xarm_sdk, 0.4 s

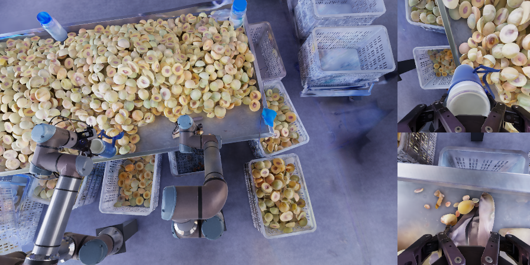R 557 -302 17, 5 -12 -99, -9 99 -12, 70. L 510 200 281, -8 -24 -97, 95 -30 0, 83. Camera 248 -282 1354, 21 -4 -98, -19 -98 0
right.set_servo_cartesian([557.1, -301.9, 17.3, -173.1, 2.0, -174.6])
right.set_gripper_position(683)
left.set_servo_cartesian([510.3, 199.7, 280.9, -180.0, 14.9, 72.7])
left.set_gripper_position(804)

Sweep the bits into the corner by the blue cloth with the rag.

right.set_servo_cartesian([553.3, -310.0, 16.3, -173.0, 1.9, -174.6])
right.set_gripper_position(675)
left.set_servo_cartesian([510.4, 199.6, 280.9, -180.0, 14.7, 72.7])
left.set_gripper_position(413)
